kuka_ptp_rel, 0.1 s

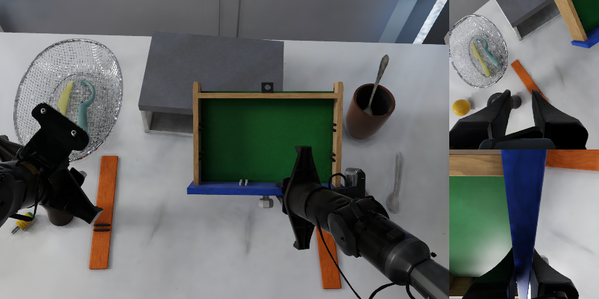R joints 31 90 -46 4 12 108, 342 -108 119, 54 31 -78, -81 -3 -58, 12. L joints -16 68 -60 0 53 18, 299 222 247, 54 -11 -84, -52 -82 -23, 27. Camera 5 7 861, 49 -1 -87, 2 -100 3

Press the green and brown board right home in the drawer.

R: PTP_REL {A1 1.33, A2 0.21, A3 -0.24, A4 1.74, A5 1.93, A6 1.28}
R: GRIP(0.0)
L: GRIP(28.2)
